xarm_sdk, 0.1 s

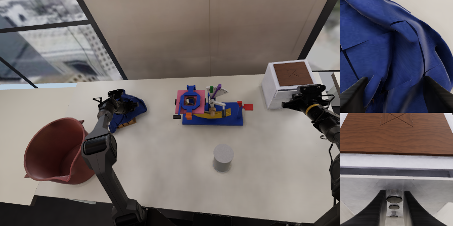R 523 -351 140, 84 6 -54, 8 -100 1, 15. L 506 448 72, 49 4 -87, 21 -97 8, 58. Camera -6 1 892, 50 22 -84, 12 -98 -18
right.set_servo_cartesian([522.5, -350.9, 140.5, 179.4, -57.7, 5.0])
right.set_gripper_position(130)
left.set_servo_cartesian([506.2, 447.9, 72.4, 175.0, -29.2, 14.8])
left.set_gripper_position(492)

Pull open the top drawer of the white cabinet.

right.set_servo_cartesian([478.3, -354.5, 138.5, 179.4, -57.8, 5.2])
right.set_gripper_position(0)
left.set_servo_cartesian([500.9, 447.2, 63.9, 174.7, -27.5, 14.9])
left.set_gripper_position(139)
